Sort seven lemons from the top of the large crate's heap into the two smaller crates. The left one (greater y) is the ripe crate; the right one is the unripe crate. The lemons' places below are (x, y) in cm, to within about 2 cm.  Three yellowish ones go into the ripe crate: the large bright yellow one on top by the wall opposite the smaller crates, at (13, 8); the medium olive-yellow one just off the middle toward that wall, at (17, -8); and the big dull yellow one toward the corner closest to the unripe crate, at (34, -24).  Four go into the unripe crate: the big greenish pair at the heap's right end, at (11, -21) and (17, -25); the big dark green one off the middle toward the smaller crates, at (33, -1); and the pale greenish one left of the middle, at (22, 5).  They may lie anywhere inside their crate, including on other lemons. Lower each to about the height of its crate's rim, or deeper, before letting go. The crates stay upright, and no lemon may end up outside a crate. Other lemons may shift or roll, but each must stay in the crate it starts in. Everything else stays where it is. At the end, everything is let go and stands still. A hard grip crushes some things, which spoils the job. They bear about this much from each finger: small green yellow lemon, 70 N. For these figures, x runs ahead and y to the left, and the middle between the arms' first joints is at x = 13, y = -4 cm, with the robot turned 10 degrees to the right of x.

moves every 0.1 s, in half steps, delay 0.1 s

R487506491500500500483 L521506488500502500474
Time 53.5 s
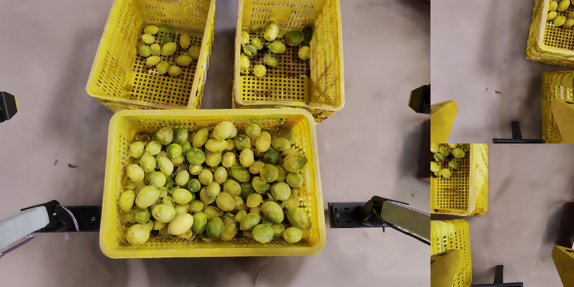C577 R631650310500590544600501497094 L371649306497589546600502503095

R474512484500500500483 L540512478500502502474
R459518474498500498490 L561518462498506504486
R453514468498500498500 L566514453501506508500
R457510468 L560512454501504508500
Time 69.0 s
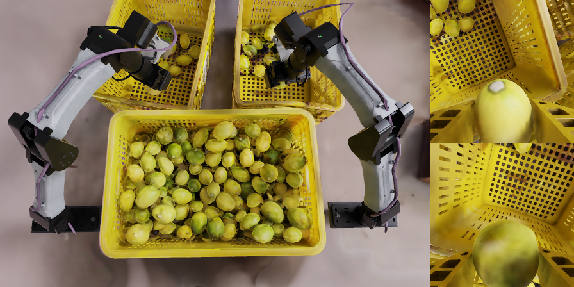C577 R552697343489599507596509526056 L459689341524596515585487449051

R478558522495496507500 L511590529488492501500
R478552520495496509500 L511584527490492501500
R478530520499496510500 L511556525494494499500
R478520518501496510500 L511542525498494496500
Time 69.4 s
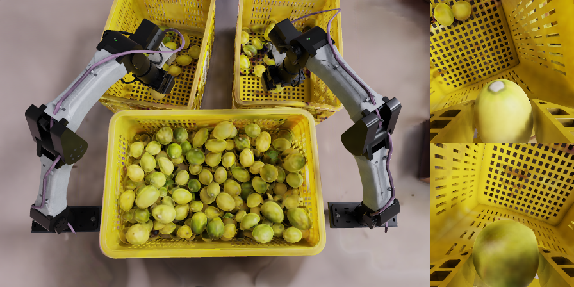C577 R552706343491600502596508526056 L459701342520598508587487452051

R476514518503496510500 L511532525498496496500
R475516516501496510500 L510536523498496498500
R479520514501496510500 L508542521496496498500
R481520512499498508500 L503546514492496501500
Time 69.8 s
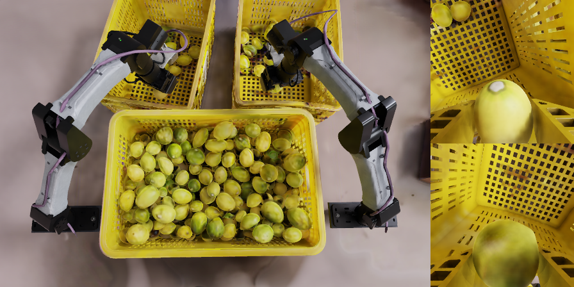C577 R552709345492600501596508526056 L460704344519598508587487452051

R481518510499498508500 L503542514494496501500
R481522510499498508500 L505538514494496499500
R483520508499498508500 L503538512494496501500
R481516508499498508500 L503534512494496499500
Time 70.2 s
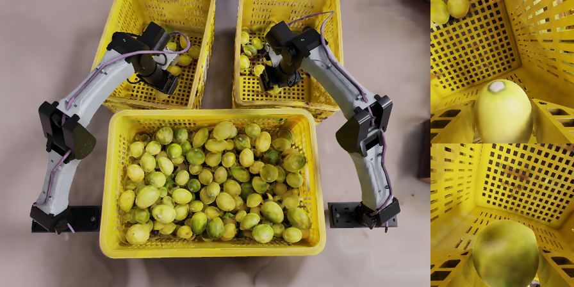C577 R551711345492600500596508526056 L460708344518598506587487453051

R481512510501498508500 L503532512496496498500
R481510510501498510500 L501526510496496498500
R483506508501498510500 L501524510
R483504508501498510500 L501524510
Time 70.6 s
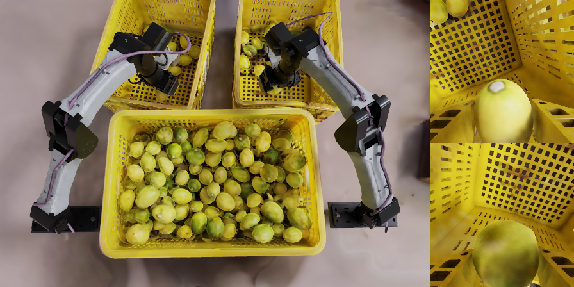C577 R551712345493600499596507526056 L460709344518598505587487453051

R483504508501498510500 L501524510
R485504508501498508500 L503520510
R489504507501498506500 L503512508
R492504505 L505502506
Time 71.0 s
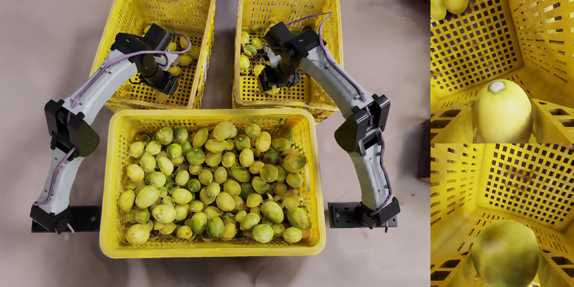C577 R550712345490600499596510526056 L460712345517598504588486454051

R496500504 L504496502
R498496502 L502494502
R500496502 L502496500
L502496500
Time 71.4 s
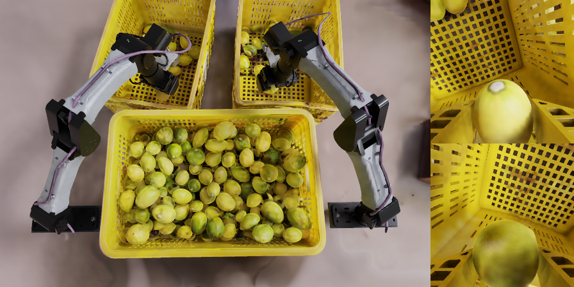C577 R549713346488599499596511527056 L460712345518598503588485455051

hold
hold
hold
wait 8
R500500500500500500514 L500498498500500500528
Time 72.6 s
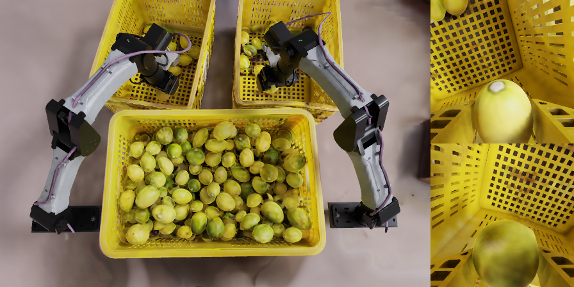C577 R549713346488599499596511527056 L460712345518598504588485455051

R500500500500500500510 L500498500500500500528
R500500500500500500506 L500496500500500500518
hold
hold
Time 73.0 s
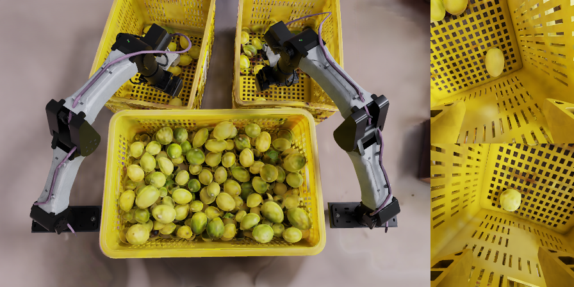C577 R549712346488599500596512527066 L460712345518598504588485455079

hold
R502488500502500502500 L500472500506500497500
R502474498506500503500 L500450498510500495500
R502450496509500505500 L505410485513500491500
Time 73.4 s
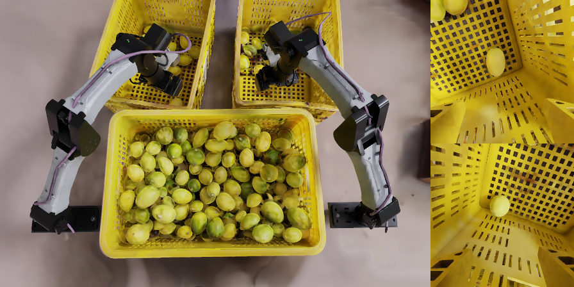C577 R549713346488599500596511527066 L460712345518598504588485455079

R501422494513500509500 L510380477517498488500
R495384492521494514500 L520372458515494488500
R494364484524488516500 L530380437511490491500
R492378483522484516500 L532420420502486496500
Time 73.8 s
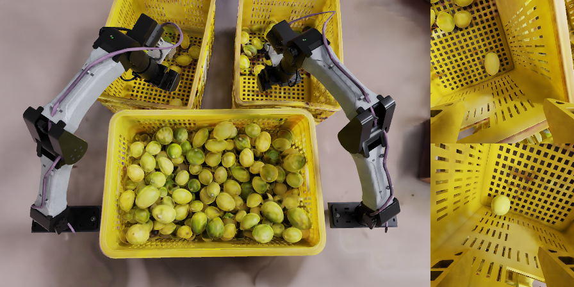C577 R550707345487599502595512528066 L462692342525596513588483455079

R492404481517480514500 L528458417496484500500
R493432475513478511500 L522482421492480503500
R494458478509482507500 L509500453494482505500
R490456477511482509500 L514498454496482504500
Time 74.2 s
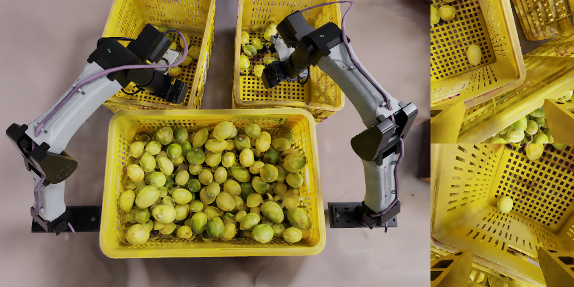C577 R550695343482598508592514536066 L469682327528595513589480458079

R485446473513480511500 L517496450498482504500
R483436466515476513500 L522492436498480504500
R479438474515480513500 L519490452502484502500
R479442470515480515500 L523490451502484502500
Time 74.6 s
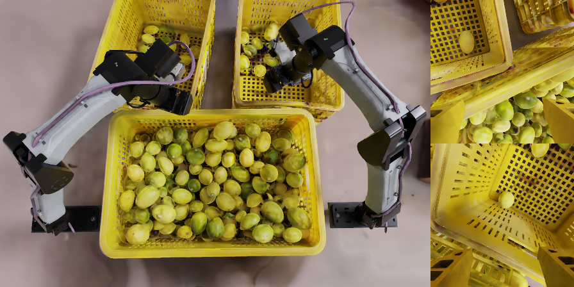C577 R551692339480598507589515543066 L473681317526596512591480465079

R479452466515478515500 L523496449502482502500
R482456456515476513500 L524500441500478504500
R479456468515482513500 L516502458500482504500
R477454470517480514500 L522500454502482504500
